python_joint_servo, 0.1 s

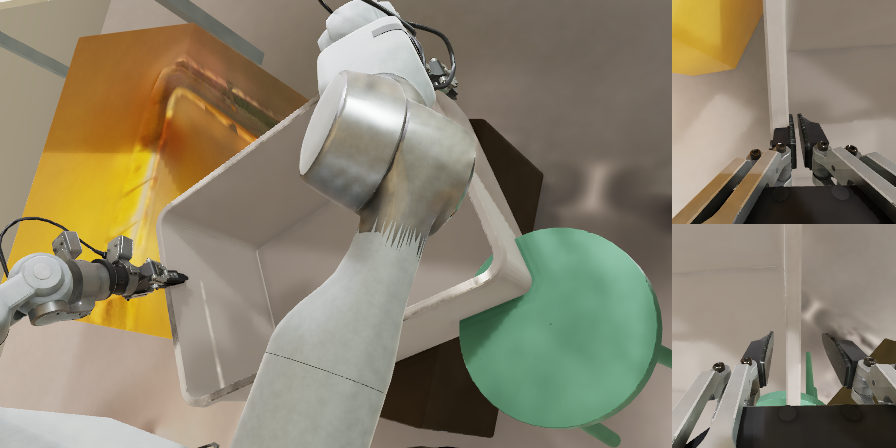R joints 22 87 -97 52 126 -42 9, 604 52 -212, 14 17 -98, 57 -82 -7, 50. L joints 139 -8 -63 -101 -123 21 -26, 278 533 -235, 22 3 -98, 56 -83 9, 5. Camera 198 -528 710, 17 61 -78, 23 -79 -57
right.servo_j([0.391, 1.519, -1.695, 0.903, 2.196, -0.735, 0.155])
right.gripper.move(0.050)
left.servo_j([2.426, -0.134, -1.106, -1.755, -2.147, 0.361, -0.452])
left.gripper.move(0.005)

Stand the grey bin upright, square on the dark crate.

right.servo_j([0.481, 1.476, -1.723, 1.049, 2.258, -0.680, 0.187])
right.gripper.move(0.053)
left.servo_j([2.424, -0.135, -1.111, -1.754, -2.146, 0.369, -0.453])
left.gripper.move(0.000)
